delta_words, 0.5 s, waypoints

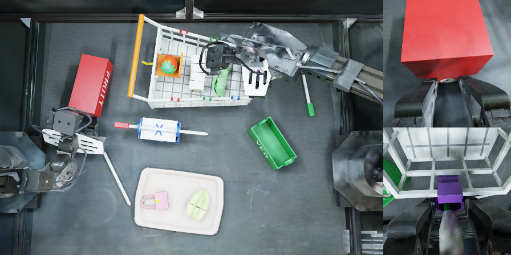R 181 753 228, 26 97 -3, 12 0 99, 33. L -264 847 147, 17 60 78, 98 0 -21, 24. Camera 862, 1 99 14, 100 -1 0

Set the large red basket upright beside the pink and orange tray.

R down 2 tipaway 0 open 23 L up 40 near 2 tipaway 0 close 13
